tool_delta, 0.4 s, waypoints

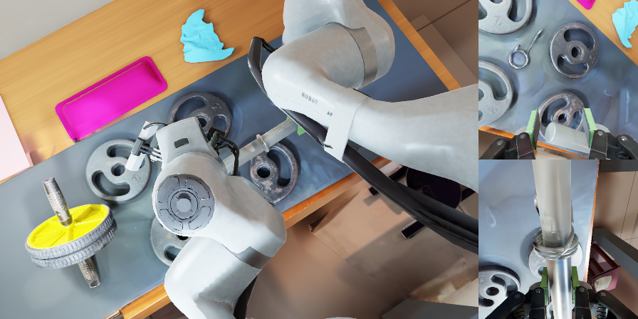R 116 843 300, 3 96 -27, 51 -24 -83, 28. L -62 825 217, -1 92 39, 40 -36 85, 57. Camera 1005, 0 97 26, 100 0 0

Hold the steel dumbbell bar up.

R500500500500500500472 L444562464499479444501
